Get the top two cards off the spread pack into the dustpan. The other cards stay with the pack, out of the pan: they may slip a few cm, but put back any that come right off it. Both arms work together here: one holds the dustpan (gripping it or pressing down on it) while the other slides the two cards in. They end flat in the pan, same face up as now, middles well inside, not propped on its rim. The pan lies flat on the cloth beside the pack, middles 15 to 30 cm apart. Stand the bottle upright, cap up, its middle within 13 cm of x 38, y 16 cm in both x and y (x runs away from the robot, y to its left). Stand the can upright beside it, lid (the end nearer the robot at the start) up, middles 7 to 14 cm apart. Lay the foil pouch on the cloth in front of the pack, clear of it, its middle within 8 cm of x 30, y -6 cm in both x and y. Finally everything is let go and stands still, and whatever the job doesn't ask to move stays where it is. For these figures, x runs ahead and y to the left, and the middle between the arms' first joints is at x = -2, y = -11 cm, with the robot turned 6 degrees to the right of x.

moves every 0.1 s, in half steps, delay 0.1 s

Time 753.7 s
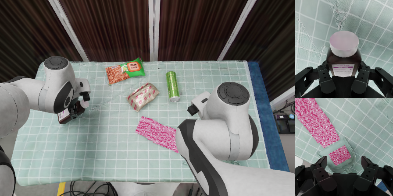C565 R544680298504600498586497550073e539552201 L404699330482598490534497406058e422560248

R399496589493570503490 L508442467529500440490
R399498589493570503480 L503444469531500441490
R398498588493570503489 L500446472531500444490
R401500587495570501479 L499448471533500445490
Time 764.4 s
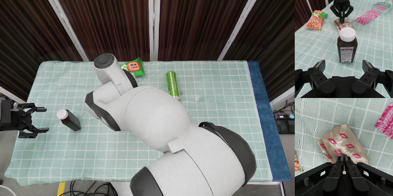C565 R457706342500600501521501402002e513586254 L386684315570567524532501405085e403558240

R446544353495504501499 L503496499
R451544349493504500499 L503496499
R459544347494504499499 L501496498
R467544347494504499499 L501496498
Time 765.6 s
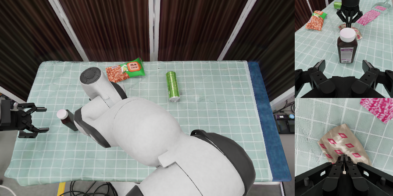C565 R448705330499600502522502402002e511581249 L386684315570567524532501405085e403558240

hold
hold
L502502497
L502502497
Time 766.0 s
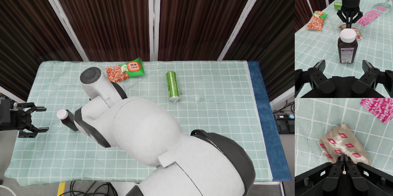C565 R448705330499600502522502402002e511582249 L386684315570567525532501405085e403558240

L502502497
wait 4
R500508500498502499499
R499518502
R499528502497504498499
R498536503495506497499
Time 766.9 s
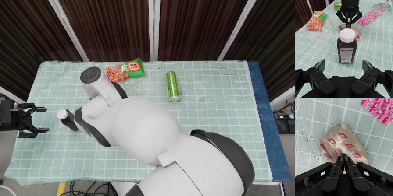C565 R448706330499600501522502403002e511582249 L386684315571566525533500405085e403558239

R499534502497506498499
R499532502497506498499
R496532488
R494530475
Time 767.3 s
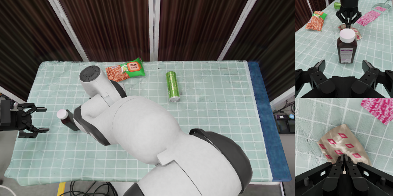C565 R448706331500600500522500402002e510583250 L386684315571566525533500405085e403558239

R492528460
R490528447
R487526429
R484526411
R484522392
R486520380
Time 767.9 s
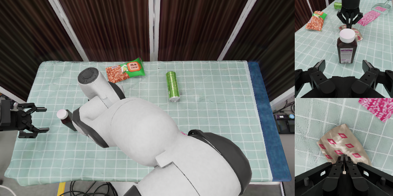C565 R447706328500600500522500402002e510582249 L386684315571566525533500405085e403558239

R489520372
R494518368
R498520368
R503518368
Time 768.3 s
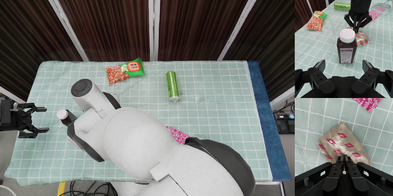C565 R443706317500600500522500402002e509578244 L386684315571566525533500405085e403558239

R513518370
R522516371
R534514374
R547514376
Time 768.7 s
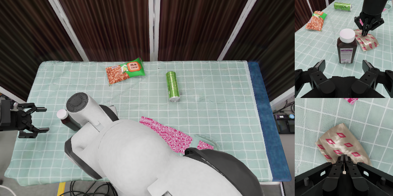C565 R442706305500600500522500402002e509573239 L386684315571566525533500405085e403558239

R559510379
R568510384
R577510388
R580512394498506499499
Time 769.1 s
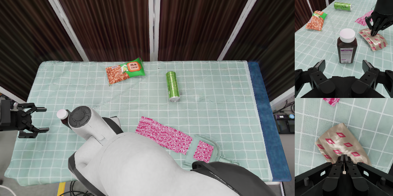C565 R446706294500600500523500403002e512568233 L386684315570567525533501405085e403558239

R567510412498506499499
R567508421497508501499
R563508426497508501499
R562508432497508501499
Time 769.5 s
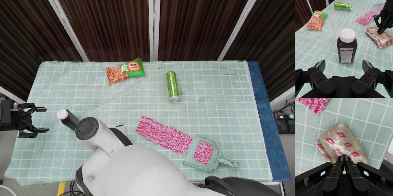C565 R453706286501600501524500403002e515564228 L386684315570567525533501405085e403558239

R555508440497508501499
R552510445497508501499
R549510450497508501499
R547510454496508502499
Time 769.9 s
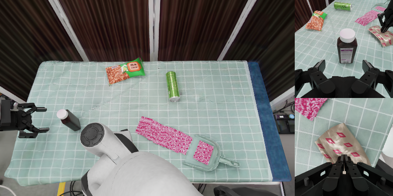C565 R457706283501600501524501403002e517562226 L386684315570567525533501405085e403558239

R547510454496508502499
R547510454496508502499
R547510454497506501499
R546512455497506501499
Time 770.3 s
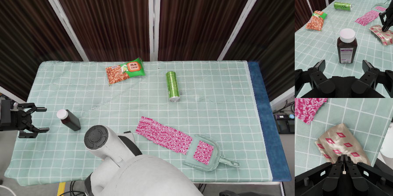C565 R460706281501600501522501403002e518561225 L386684315570567525533501405085e403558239

R539512458
R535512461
R532512463
R531512465
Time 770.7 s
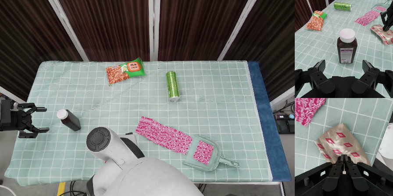C565 R461706280501600501522501402002e519561224 L386684315570567525533501405085e403558239

R500500500500500500499
hold
hold
hold
R502502497
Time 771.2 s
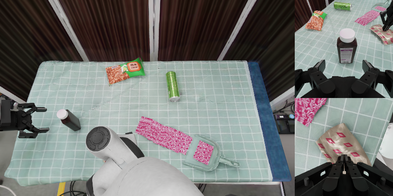C565 R461706280501600501522501402002e519561224 L386684315570567525532501405085e403558239

R502502497
R502502497
R502502497
R502502497
R502502497
R502502497
R502502497
R502502497
R502502497
R502502497
R502502497
R502502497
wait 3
R501494498
R501486498
R504470500
R505456503
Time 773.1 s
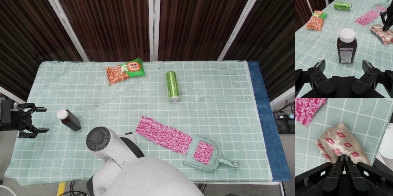C565 R461706280501600501522501403002e519560224 L386684315570567525532501405085e403558239

R520434517501486494499
R533416534505472489499
R547408557508458484514
R558406575511450481505
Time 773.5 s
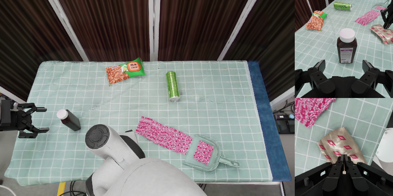C565 R464702281505600500530499405002e521559222 L386684315570567525532501405085e403558239

R569414591514446481520
R576426598514444481509
R585436607516444482528
R590442613516444482516
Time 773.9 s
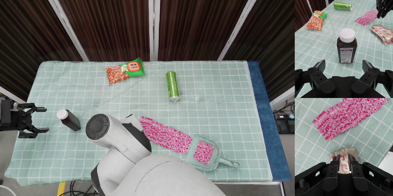C565 R474694293513599509555500417021e525557219 L386684315570567525532501405085e403558239

R595446621518444483528
R595448625520444486516
R592454630523442488529
R592460630522442490517
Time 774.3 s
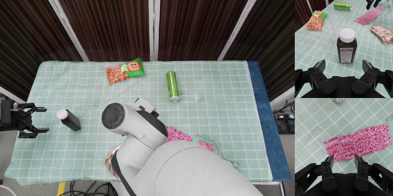C565 R490691309519596520577498436049e528557221 L386684315570567525532501405085e403558239

R590468629524444491529
R587478630523444493517
R583490630525444494519
R577496631525442494508
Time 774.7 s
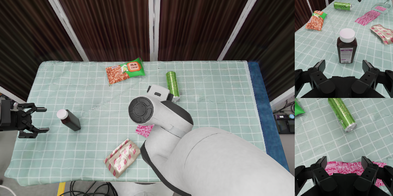C565 R505688325516592536592499462079e533558224 L386684315570567525532501405085e403558239

R568504630525442497505
R561506628525442497500
R550510619524448498500
R541512614524452498500
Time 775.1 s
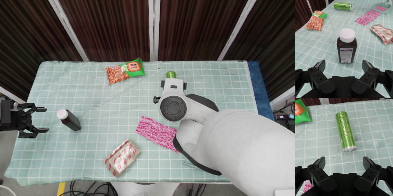C565 R516690339504587549600500490085e536562234 L386684315570567525532501405085e403558239

R524514599517468499500
R508516591513484498500
R486504573510494499500
R475490557509496501500
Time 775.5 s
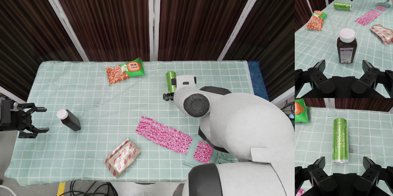C565 R524696348496585553600500507085e534570245 L386684315570567525532501405085e403558239

R477476542509498501500
R485466536509500501500
R492462533511502502500
R495464532509502501500
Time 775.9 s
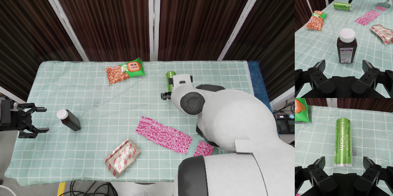C565 R522699350496585553600500509085e532573248 L386684315570567525532501405085e403558239

R493464531509502501500
R489468530508504502500
R489470530508504502500
R490470529508504502500
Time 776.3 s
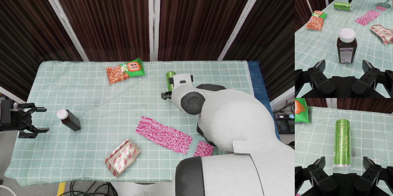C565 R522698351496585553600499509085e531573248 L386684315570567525532501405085e403558239

R490470529508502502500
R482474545510502503500
R477478561510502503500
R472488577510502503500
R470498587510502503500
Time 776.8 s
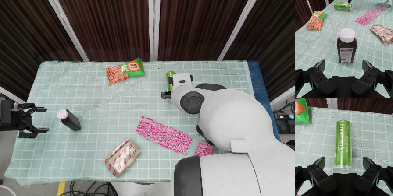C565 R521698352495584553600499510085e531574249 L386684315570567525532501405085e403558239

R478518594510502503500
R489536596509502501500
R495532586509502501500
R491524576509502501500
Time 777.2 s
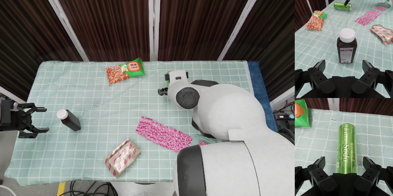C565 R519704359495584554600500510085e532579254 L386684315570567525532501405085e403558239

R487508567509502501500
R485496563511502502500
R485480556511502502500
R484470549511502502500e491508504
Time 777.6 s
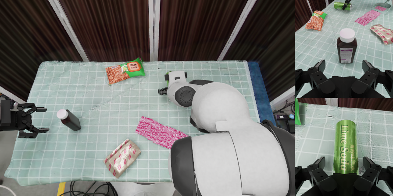C565 R519711363495584553600500510085e531586259 L386684315570567525532501405085e403558239

R487466544511502502500
R488464539510502503500
R487464537510502503500e492498498
R488466535508502502500
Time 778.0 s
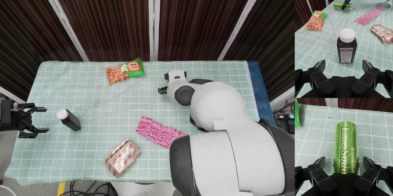C565 R519711364495584554599500510085e531587260 L386684315570567525532501405085e403558239

R488466535509502501500
R491466534509502501500e492498498
R493466535509502501500
R493466535509502501500
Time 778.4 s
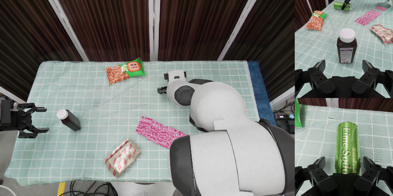C565 R519711364494584554600500510085e531587260 L386684315570567525532501405085e403558239

R491466534509502501500
R491466534509502501500
R491466534509502501460
R491466534509502501460
R491466534509502501460
R490470532507502500460
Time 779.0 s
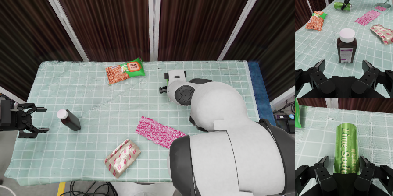C565 R519710365495584555600500510061e531587260 L386684315570567525532501405085e403558239

R491478523506502501460
R493486515504502500460
R498488511502502501460
R497488510502502501460e504498498
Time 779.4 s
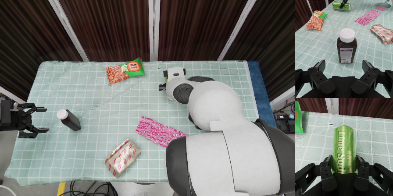C565 R518709367495583556600499510051e529587260 L386684315570567525532501405085e403558239

R498488511e508496498
R505486510
R509490501
R508490498
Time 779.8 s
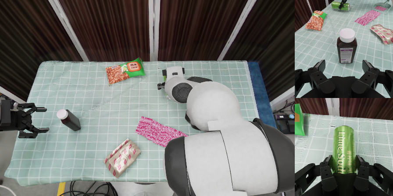C565 R516709369494582557600501509051e529588260 L386684315570567525532501405085e403558239

R508488498
R508488498
R505464496
R501442494
R494430494494506499490
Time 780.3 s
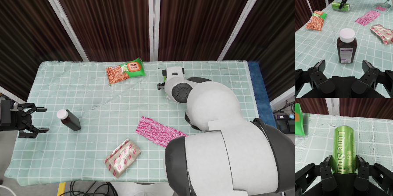C565 R516709369494582557600501509051e530588260 L386684315570567525532501405085e403558239

R492416486488508497490
R483402471474516496490
R468398453463520496490
R450400439455522496490
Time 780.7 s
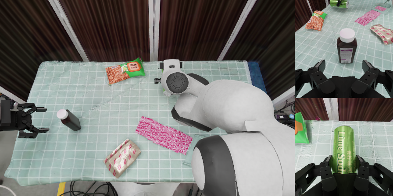C565 R513702371498586551600502500051e541583258 L386684315570567525532501405085e403558239

R432408431452522499490
R423416430451522500490
R417422436451524503490
R415426444453524504490
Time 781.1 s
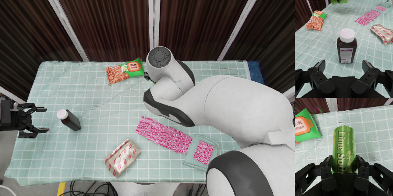C565 R502692363502596528599502484051e543576252 L386684315570567525532501405085e403558239

R409430450454524507490
R401436452454526510490
R389444452454528514490
R379454453453530516490
